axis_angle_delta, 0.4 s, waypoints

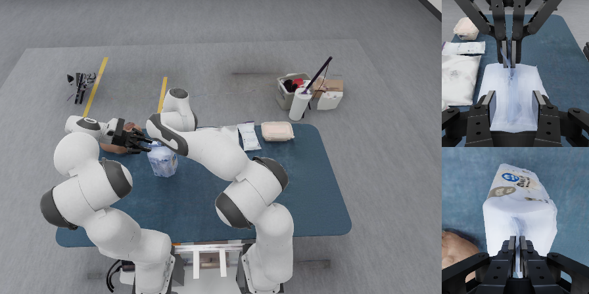R 455 204 328, -1 34 -94, -100 -5 0, 4. L 446 279 319, 2 -86 -52, -100 -3 0, 39. Camera -199 -46 1258, 56 -1 -83, -1 -100 1

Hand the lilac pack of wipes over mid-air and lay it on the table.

right position: 0.0 0.0 0.0; gripper: 0.0
left position: 0.4 -1.4 -0.4; rotation: -0.66 -0.10 0.74 1.5; gripper: 3.8
